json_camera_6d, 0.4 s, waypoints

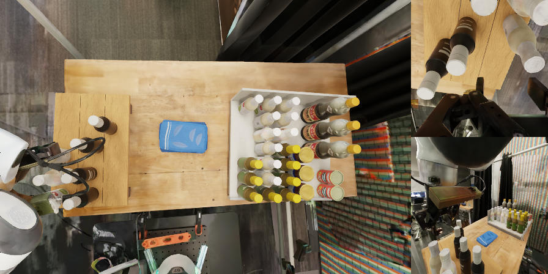R -399 30 554, -16 -19 97, -97 21 -12, 52. Camera 912, 14 -9 -99
{"arm": {"position": [-0.399, 0.030, 0.554], "rotation": [0.184, 0.958, 0.219, -0.970, 0.213, -0.120], "gripper": 0.052}}

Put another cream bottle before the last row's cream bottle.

{"arm": {"position": [-0.439, 0.044, 0.551], "rotation": [0.192, 0.960, 0.203, -0.963, 0.225, -0.150], "gripper": 0.052}}
